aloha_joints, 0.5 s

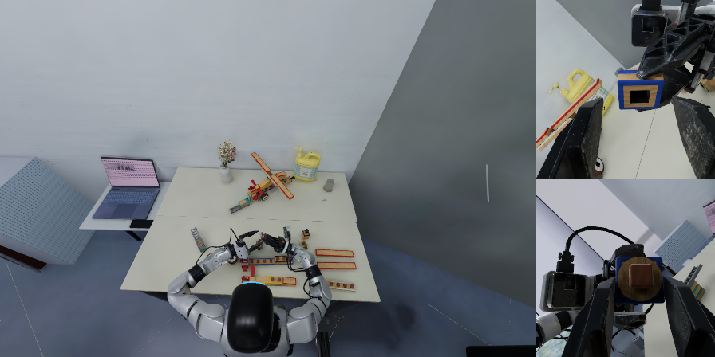R joints -41 -36 24 16 91 32 49, 324 -9 206, 24 91 33, 69 8 -72, 30. L joints -47 64 -51 -12 -26 -18 -7, 322 16 208, 49 -87 -1, -64 -35 -68, 50. Camera -57 -44 1066, 65 2 -76, 3 -100 -1
[-0.820, 1.121, -0.891, -0.212, -0.455, -0.309, -0.126, 0.60, -0.708, -0.621, 0.423, 0.275, 1.584, 0.565, 0.857, 0.37]

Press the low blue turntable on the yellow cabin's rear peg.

[-0.736, 1.226, -0.865, -0.237, -0.484, -0.421, -0.133, 0.61, -0.696, -0.725, 0.457, 0.200, 1.467, 0.564, 0.913, 0.00]
